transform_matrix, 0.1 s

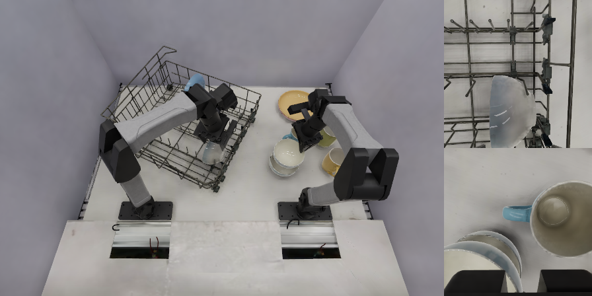R 209 -301 121, 11 13 -99, 34 -94 -9, 4. L 200 43 178, 18 -18 -97, -46 -88 8, 74. Camera -191 10 855, 49 0 -87, 0 -100 0
right matrix: 0.936 0.336 0.108 0.209 0.322 -0.938 0.129 -0.301 0.145 -0.086 -0.986 0.121; gripper: 0.004
left matrix: 0.870 -0.459 0.180 0.200 -0.430 -0.885 -0.179 0.043 0.242 0.078 -0.967 0.178; gripper: 0.074

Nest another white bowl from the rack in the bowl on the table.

right matrix: 0.934 0.350 0.076 0.208 0.338 -0.931 0.135 -0.299 0.118 -0.100 -0.988 0.101; gripper: 0.000
left matrix: 0.874 -0.458 0.163 0.197 -0.434 -0.886 -0.165 0.046 0.220 0.073 -0.973 0.177
